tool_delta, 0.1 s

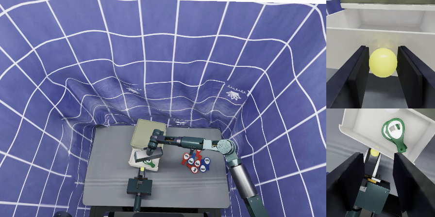R -89 1166 293, -18 98 1, 95 17 24, 29. L -122 1306 258, 6 24 97, 100 0 -6, 26. Camera 1414, 1 87 49, 100 -1 0

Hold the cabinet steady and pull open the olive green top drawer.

R547538490496503500480 L511504537500500499474
